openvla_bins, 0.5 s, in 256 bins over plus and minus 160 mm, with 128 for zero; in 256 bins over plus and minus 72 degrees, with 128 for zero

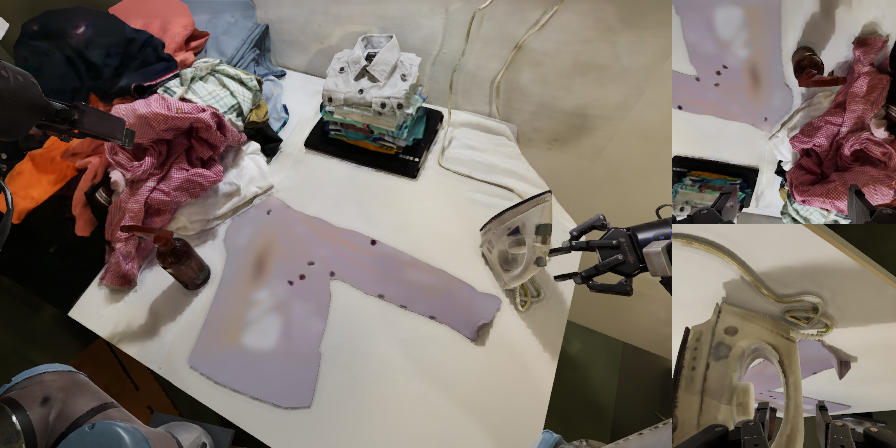R 390 73 667, -81 28 52, 4 90 -43, 41. L -310 -116 504, 18 5 98, -97 -14 19, 88. Camera 762, -10 -54 -84

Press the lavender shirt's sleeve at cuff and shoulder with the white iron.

107 135 142 128 128 128 105 128 128 128 128 128 128 255
